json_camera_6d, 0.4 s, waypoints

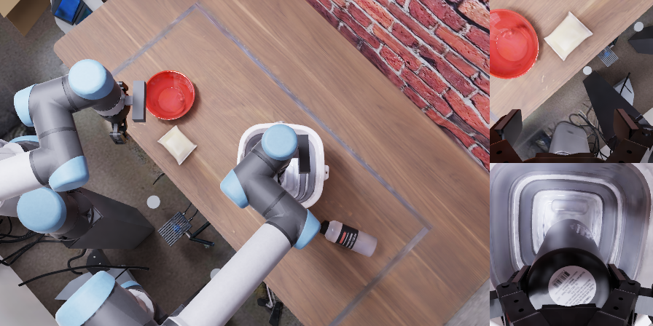R 75 8 1265, 0 18 98, 3 98 -18, 71. L -301 -109 1201, 0 20 98, 1 98 -20, 85. Camera 1465, 0 -18 -98
{"right": {"position": [0.075, 0.008, 1.265], "rotation": [0.999, -0.032, 0.005, 0.033, 0.982, -0.184], "gripper": 0.071}, "left": {"position": [-0.301, -0.109, 1.201], "rotation": [1.000, -0.015, -0.001, 0.015, 0.981, -0.196], "gripper": 0.085}}

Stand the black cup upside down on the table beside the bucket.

{"right": {"position": [0.094, -0.021, 1.122], "rotation": [0.999, -0.033, 0.002, 0.032, 0.983, -0.182], "gripper": 0.031}, "left": {"position": [-0.301, -0.109, 1.201], "rotation": [1.000, -0.015, 0.000, 0.015, 0.980, -0.196], "gripper": 0.085}}
